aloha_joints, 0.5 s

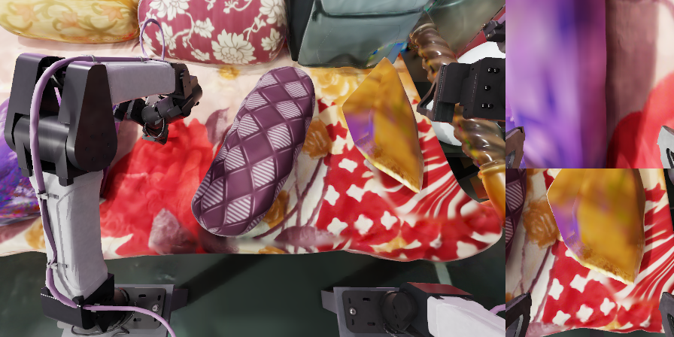R joints -2 72 85 -74 3 5, 279 -298 395, 48 -7 -87, -13 -99 1, 89. L joints -13 136 100 -73 -59 -25, 412 335 173, 2 88 -48, 3 -48 -88, 89. Camera 55 -3 648, 45 1 -90, 1 -100 -1
[-0.229, 2.380, 1.740, -1.279, -1.038, -0.439, 1.00, -0.040, 1.251, 1.486, -1.297, 0.049, 0.081, 1.00]

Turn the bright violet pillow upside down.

[-0.221, 2.474, 1.778, -1.341, -1.135, -0.489, 1.00, -0.040, 1.251, 1.486, -1.297, 0.049, 0.081, 1.00]
